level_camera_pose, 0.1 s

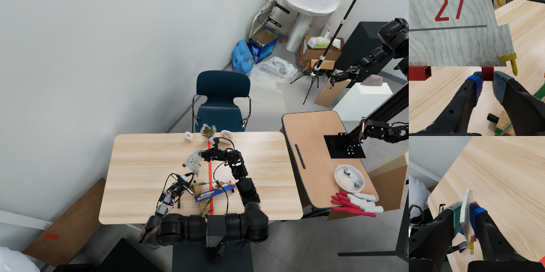R -18 1056 493, -87 41 28, 49 60 64, 3. L -60 1169 413, 63 22 75, 75 11 -66, 11. Camera 1329, 1 87 50, 100 -1 0
R496764373413541528549560564003 L485792353563522575575511434011

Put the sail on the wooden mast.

R495761374412538529548561564000 L485792353563522575575510434000
